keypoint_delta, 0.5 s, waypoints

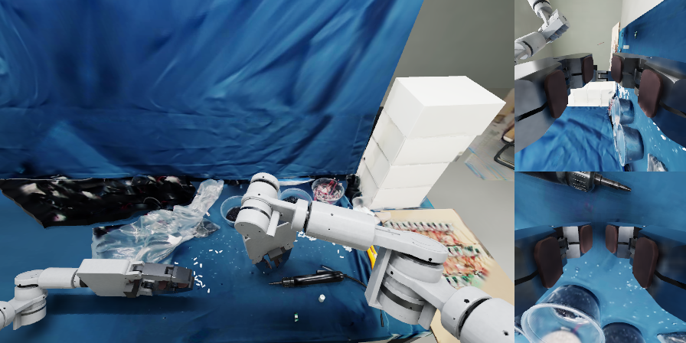R 76 846 393, 11 99 4, -94 12 -33, 29. L -176 715 288, 100 1 0, -1 100 0, 36. Base. Camera 864, 2 70 72, 100 -2 0

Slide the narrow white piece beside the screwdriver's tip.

R499503500505500501496501498 L500500500500495500500504500 B500500500
